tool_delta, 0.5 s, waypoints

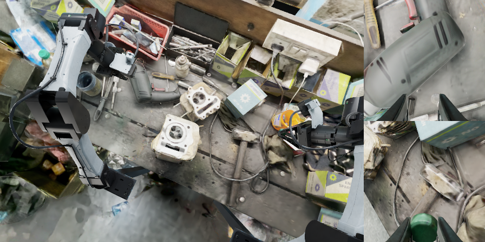R 314 644 84, -58 79 19, 80 50 34, 24. L -210 718 309, 36 92 -16, -36 -2 -93, 27. Camera 844, 0 98 18, 100 0 0

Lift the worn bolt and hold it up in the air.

R511548493472488481489 L419475534505470507501
